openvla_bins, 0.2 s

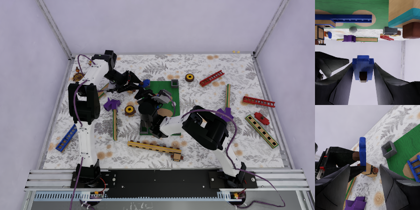R -57 -71 979, 7 -86 51, 69 41 59, 49. L -93 -98 1023, 69 40 60, 5 -86 52, 33. Camera 944, -1 -51 -86

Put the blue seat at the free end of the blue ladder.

128 125 131 128 129 128 137 128 128 128 128 128 128 0
